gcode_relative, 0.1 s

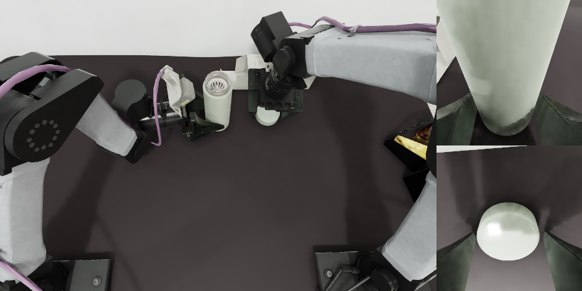R 367 -148 19, 29 -3 -96, -5 -100 1, 74. L 354 -14 36, 18 -98 -2, -98 -18 2, 60. Camera 54 0 549, 39 -3 -92, -3 -100 2

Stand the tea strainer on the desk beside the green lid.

T1 G91 G1 X-1.6 Y-1.3 Z18.9 A-0.2 B0.2 C2.3 S73.8
T2 G91 G1 X0.0 Y0.0 Z0.0 A0.0 B0.0 C0.0 S19.1
